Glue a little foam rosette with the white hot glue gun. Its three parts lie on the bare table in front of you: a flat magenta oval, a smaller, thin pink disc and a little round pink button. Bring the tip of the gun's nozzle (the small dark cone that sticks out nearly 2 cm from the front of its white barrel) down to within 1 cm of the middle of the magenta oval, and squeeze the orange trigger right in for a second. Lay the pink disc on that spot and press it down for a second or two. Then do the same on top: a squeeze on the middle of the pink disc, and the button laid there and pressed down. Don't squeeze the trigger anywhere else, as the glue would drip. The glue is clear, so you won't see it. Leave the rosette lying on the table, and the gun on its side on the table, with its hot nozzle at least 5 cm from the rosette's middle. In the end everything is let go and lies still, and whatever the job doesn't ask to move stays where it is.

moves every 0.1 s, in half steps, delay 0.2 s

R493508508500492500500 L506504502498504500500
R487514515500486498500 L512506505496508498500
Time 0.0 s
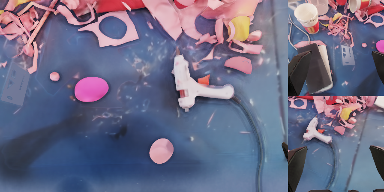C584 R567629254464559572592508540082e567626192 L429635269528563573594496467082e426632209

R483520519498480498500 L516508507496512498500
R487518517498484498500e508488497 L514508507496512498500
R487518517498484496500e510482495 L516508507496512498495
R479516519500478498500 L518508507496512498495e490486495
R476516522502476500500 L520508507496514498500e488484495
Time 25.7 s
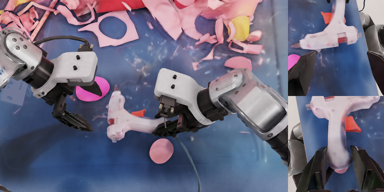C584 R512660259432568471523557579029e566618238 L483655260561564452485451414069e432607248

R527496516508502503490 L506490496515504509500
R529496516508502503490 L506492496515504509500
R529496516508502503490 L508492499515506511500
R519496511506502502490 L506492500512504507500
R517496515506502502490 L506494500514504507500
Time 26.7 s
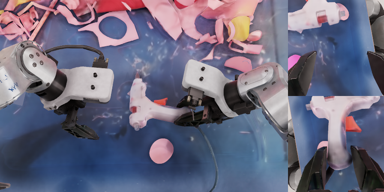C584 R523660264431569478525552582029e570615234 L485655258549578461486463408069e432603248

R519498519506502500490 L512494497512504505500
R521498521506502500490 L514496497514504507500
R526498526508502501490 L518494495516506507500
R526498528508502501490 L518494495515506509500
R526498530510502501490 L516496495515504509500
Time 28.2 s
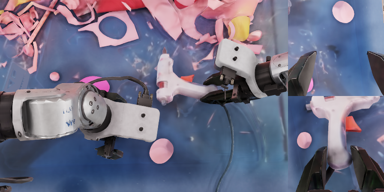C584 R535661275430570487530545584029e570614236 L496659251529593479483483403069e443603256

R502496504e504486504 L528506494510502505500
R500496504e504484504 L528508494510500505500
R498496502 L529510492510500505500
R496496500 L529508492510500503500
R500496502 L526508494508500503500e536492508
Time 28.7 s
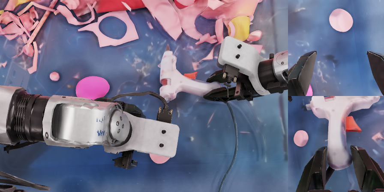C584 R536662276430571488530544585029e570613236 L501662248524596483481488403069e451607258

R502496502 L524506494508500503500e534484508
L518506495
L519506491502500502500
L518504495504500502500
L518504495506502502500
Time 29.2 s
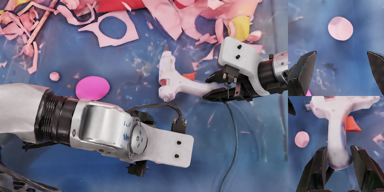C584 R536661276430570488529544585029e570613236 L506664246521597488481492402069e459608259

L516504497506502502500
L516502499e522488501
L514502499504500500500e520488501
Re502488504 L514502499504500500500
Re502488504 L514502495
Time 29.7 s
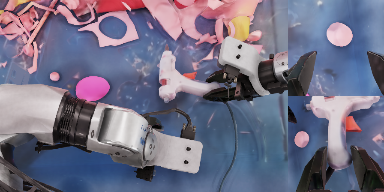C584 R536661276430570488529544585029e570612236 L509666244518598491480494402069e463608260

L514500497504500500500
R498504498 L514500499
L514500499504500500500
L512498499
L512498499504502500500
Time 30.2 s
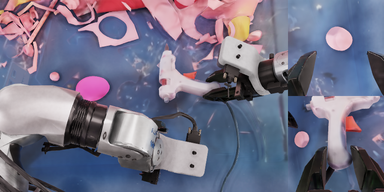C584 R536661276430570488529544585029e570611237 L511667243517598492480496402069e467608260

L512498499
L512500499
L510500501
L512500499504500500500
L512500499
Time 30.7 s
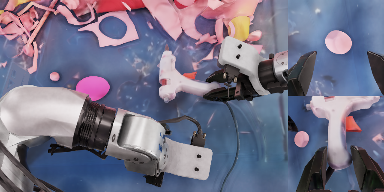C584 R536661276430570488529544585029e570611237 L512668243516599494479497402069e469608259

L512500497
L508498501
L508496501
L506496500
L506496500
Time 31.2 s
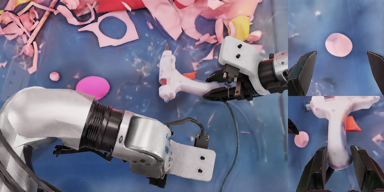C584 R536661276430570488529544585029e570611237 L513669242515599495479498402069e471609259

L506496500
L506496500
L506496500
L504496500
L504496500
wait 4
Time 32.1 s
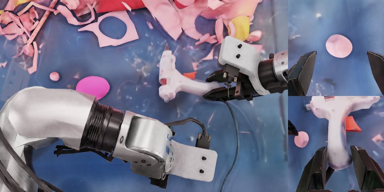C584 R536661276430570488529544585029e570611237 L514668242515599495479498402069e471609259

L498520502500500500493
L496536504500500500493
L496540506502502500495
L496536506
L496532504
L496528502
L498524502
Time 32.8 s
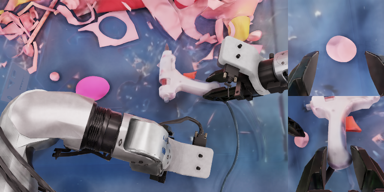C584 R536661276430570488529544585029e570611237 L514674243516599496479499402063e470612258

L498516502
L498514500
L496514498
L496514498
L496514500
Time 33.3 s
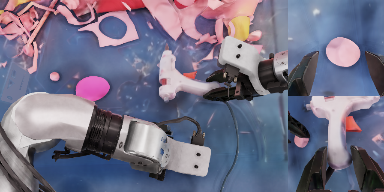C584 R536661276430570488529544585029e570611237 L513678243516599496479499402063e470614258

L498516500
L498514500
L498510498
L496508498
L496508498
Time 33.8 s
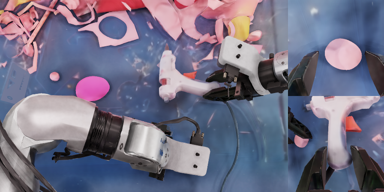C584 R536661276430570488529544585029e570611237 L514680243516599496479499402062e470615257

L496508498
L496508498
L496506498
L496506498
L496508496
L496508498
L496506496
L496506496
L496506496
L494508496
L494504496500500502495
L496502496500500502495
L494502496500500502489
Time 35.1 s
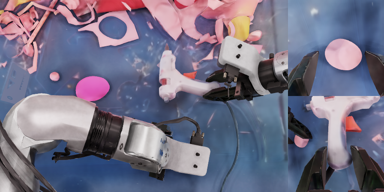C584 R536661276430570488529544585029e570611237 L514680243516599496479499402062e471615257

L494504498500500502491
L496502498500500502487
L496502498500500502491
L496504498500500502460
L498504498498500502460
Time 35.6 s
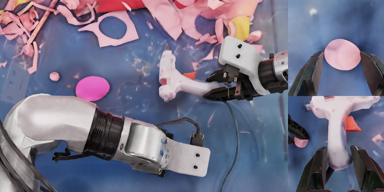C584 R536661276430570488529544585029e570611237 L514680243516599496479499402049e470615257

L487472507498500502460
L479440517
L462444530
L451470537
L441492548
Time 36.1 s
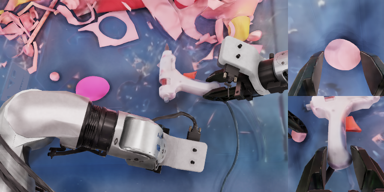C584 R536661276430570488529544585029e570611237 L510674246514599497480499402049e468612259

L461496538504504496490
L464496536502506496490
L457498543
L444498558
L461498540
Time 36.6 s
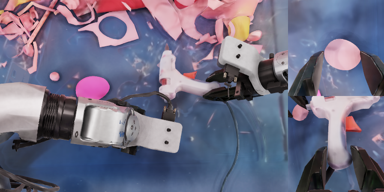C584 R536661276430570488529544585029e570611237 L499672254515599495481498402049e456606259

L459498541
L453498545
L444498556
L459498545
L465500538e479502491
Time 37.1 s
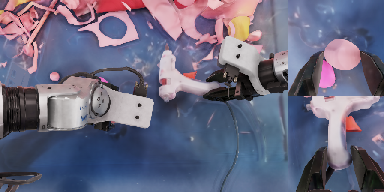C584 R536661276430570488529544585029e570611237 L488672264516599495480498402049e446602257

L470500534e481506491
L470500536
L480496533
L480498527
L485500517
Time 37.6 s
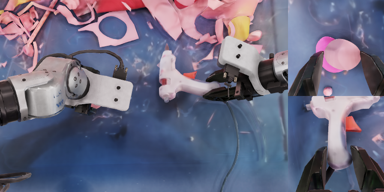C584 R536661276430570488529544585029e570611237 L480673271516599495479498402049e441602255

L491506511
L495508508
L495512508
L497510508
L497512508
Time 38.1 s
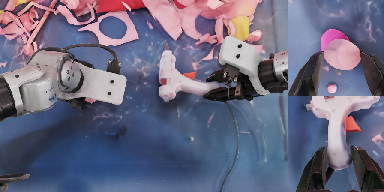C584 R536661276430570488529544585029e570611237 L478674273516599495479498402049e441602254

L498512506
L498506506
L500500506
L500498506
L500498506
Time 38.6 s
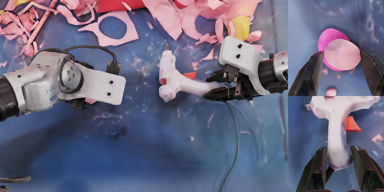C584 R536661276430570488529544585029e570611237 L478677273516599494479497402049e441604255

L500498506
L500498506
L500498504
L500498504
hold
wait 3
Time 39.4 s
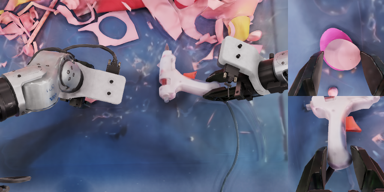C584 R536661276430570488529544585029e570611237 L478677273516599495478498402049e441604255

hold
L502504504
L503506508
L504508506
L500510502
L500508498500500502514
L500504498500500502511
L500494496498500500509
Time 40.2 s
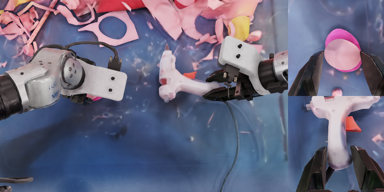C584 R536661276430570488529544585029e570611237 L478677275516599496478500402049e442604255

L498486496
L500486498498500500460
L502490498498500500460
L502498496498498500462
L504502496498498498481
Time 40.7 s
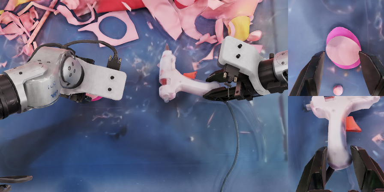C584 R536661276430570488529544585029e570611237 L478676276515599497478500402036e442604255

L504508496500500498494
L504512496
L504512496
L500512496
L496512494
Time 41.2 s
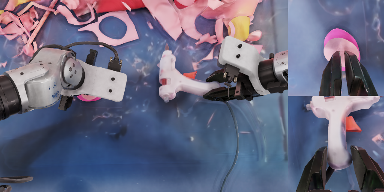C584 R536661276430570488529544585029e570611237 L478677275515599495478499402005e442604255

L494512494
L496510494
L496510494
L496510494
L496510494
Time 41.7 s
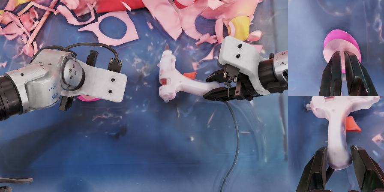C584 R536661276430570488529544585029e570611237 L478678275516599496478500403005e442605255

L496510494
L496510494
L496510494
L496510494
L496510494
L496510494
L496510494
L496510494
L496510494
L496510494
L496510494
L494510494
L496510494
L496510494
L496510494
L496508494
L496510494
L496510494
L496510494
L498504496
L500498498
L500490498
L500484498
R492498495 L500476496496498500506
R483498491498498500490 L498470494494496498506
R477498486496498502490 L498466494492496495500
R475498486494498502490 L500466494492498493500
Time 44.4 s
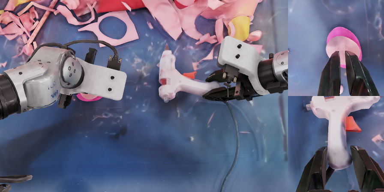C584 R535661276430570488529543585029e570611237 L478675276515599497478500402009e441603255

R481498491 L502476494494498496500
R477498488494498502490 L502480494491498491523
R471498484494498504490 L500482494487496489523
R465498482492496503490 L498480496485496487513
R463498481492496503490 L498478496485496487500
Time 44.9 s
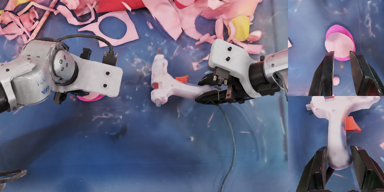C584 R531661274430570486528545585029e570611237 L477669275518598492480496402026e439600254

R467498482494496502490 L498480496487496487500
R469498482494498502490 L498480496487494487523
R467496482494496502490 L500482496487494487523
R465496482492496503490 L500482494485494487513
R463496480492496503490 L500482494485494485500
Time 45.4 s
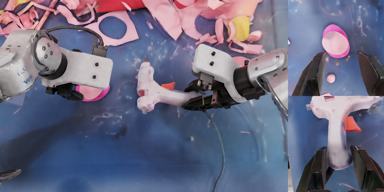C584 R525660271430569482526549583029e569611238 L476665274526595483482488402048e437599252

R469498480492498501490 L498482494485494487500
R467496480494496502490 L500484494485494487515
R465496482494496502490 L504486494485494487515
R463496480492496503490 L507486492485494485509
R465496480492496503490 L507484492485494485500
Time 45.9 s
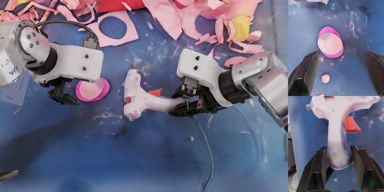C584 R519659268430568478524552582029e568612239 L475662273534591475484479404064e436599252

R469496480492496503490 L504486494487494487500
R467496482494496502490 L506488494487494487500
R465496480494496502490 L507490492485494485500
R463496480492494501490 L509488493483494485500
R463496478492494503490 L511488493485494485500
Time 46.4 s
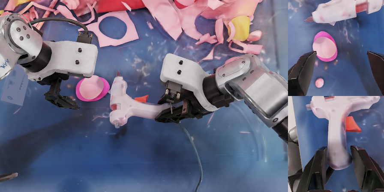C584 R512659265430566474522555580029e566613241 L476660271542585467485471406069e436600251

R469496482494496504490 L510490495487496487500
R471498480492496501490 L513490491483494483500
R467496480492496501490 L517488489479492481500
R465494480494496504490 L519488487477492478500
R475500482494496502490 L523486486474490476500
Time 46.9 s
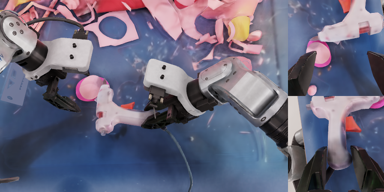C584 R506658262430565470520558579029e563615243 L477658269550576460485462409069e436603251

R481504487496496504490 L525486484470490472500
R487510491 L527486484468488470500
R492516493 L525488486468488470500
R496512494 L525494486477490478500
R496508494 L527500486489494487500
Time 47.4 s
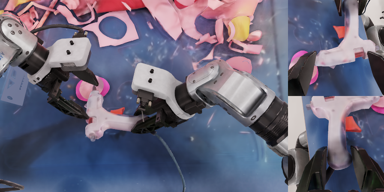C584 R502659260430563467518561577029e561616245 L482657265565557449483446418069e437608252

R496502494 L525504484496496494500
R496502494 L525508482
R496502494 L523506482
R496502494 L521506485
R496502496 L519504485
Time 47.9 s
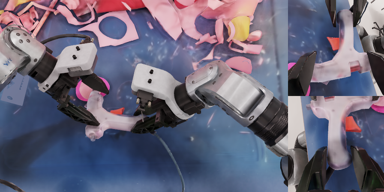C584 R502660260430563467518561577029e561617244 L487658262570549448482442421069e437611251

R498502496 L517504487
L517504487
L515504489
L515504491
L515502491
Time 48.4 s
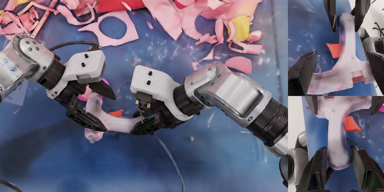C584 R502661259430563466518561577029e560617244 L490660260570550448482442420069e437611251

L513502491
L511502491
L511502491
L513500491
L511500491
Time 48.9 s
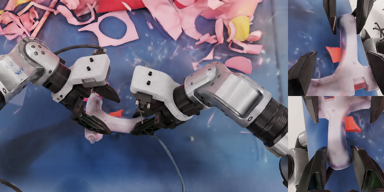C584 R502661259430563466517561577029e560617244 L491661258570550449482442420069e438612251

L511502491
L511502491
L511504491
L511504491
L511504491
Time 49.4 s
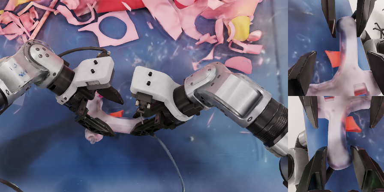C584 R502661259430563466518561577029e560617244 L493661258570549449482443420069e438613251

L509504491
L507504490
L505504490
L503502492
L502502494
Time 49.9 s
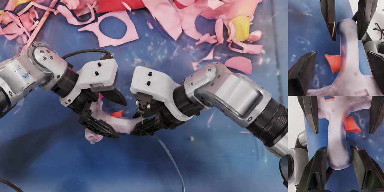C584 R502661259430563466518561577029e560617244 L495662257570549449482443420069e438613251

L502502494
L500502494
hold
hold
hold
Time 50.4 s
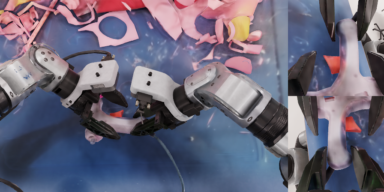C584 R502661259430563466517561577029e560617244 L495662256571548448482442421069e439613251

hold
L500502496498500500487
L502504494498500500487
L502504496500500500460
L502502498500502500460
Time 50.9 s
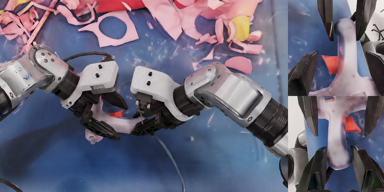C584 R502661259430563466518561577029e560617244 L495662256571548448482441421062e438614251

L500500496498502500460
L500502500500500500461
L500502500502500500461
L500502500502500500461
hold
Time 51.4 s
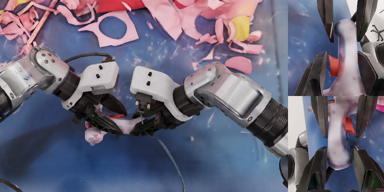C584 R502660259430563466517561577029e560617244 L495662255571547448481441422039e438614251

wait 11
L500502500500500502532
L500502500500500502532
L500500498498502500526
L500496500498500500507
L502494504
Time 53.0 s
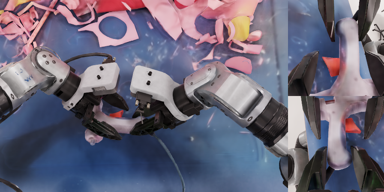C584 R502660260430563466517561577029e560617244 L495663255571548448482441421066e438614251

L502496506
L502496506
L502496506
L502496504
L491492509
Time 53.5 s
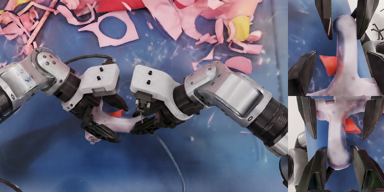C584 R502660260430563467518561577029e560617244 L495663255570548447482441422069e438614251

L483488513
L477484516
L475484518
L475484518
L475488516
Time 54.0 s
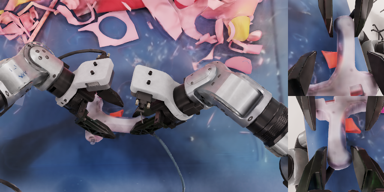C584 R502660260430563466517561577029e560617244 L493661257571547448482441422069e438613251

R502496500502500500490 L473490516
R506494500504500500490 L473494518504502502500
R508492501506502500490 L471494520
R506488502508502503490 L469494520
R504486502508502503490 L469494518504502502500
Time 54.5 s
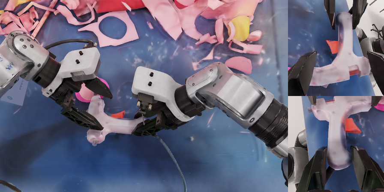C584 R503660259431564466518560578029e561617244 L487658261571548448482441421069e437611251

R504484502508500503490 L469494520506502502500
R502488504506500502490 L477498512
R510498505512500505490 L479502513510502507495
R518506503518500505490 L477506512515504509495
R526510506526500504490 L473508514521506511500
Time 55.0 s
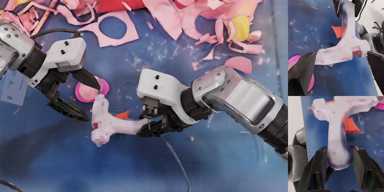C584 R505659259431565469518557580029e564616242 L482657264570550449481443420068e437610251

R521506509526500504490 L475510512519506511500
R519506509528500506490 L475512510519506511494
R521506509528500506490 L475514510519506511494
R525508510530500504490 L473514512521506511500
R521506511528498504490 L477514512519506511500
